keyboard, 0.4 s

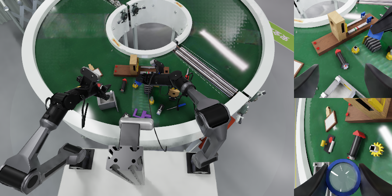R -27 768 520, -75 55 37, 65 73 23, 40. L -195 674 436, 41 57 71, 83 9 -55, 60. Camera 921, 1 88 47, 100 -1 0

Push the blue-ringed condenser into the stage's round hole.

R> d7 r8 w4 k3 e4 j3 x40 L> d36 f22 w22 k3 e11 j2 x1
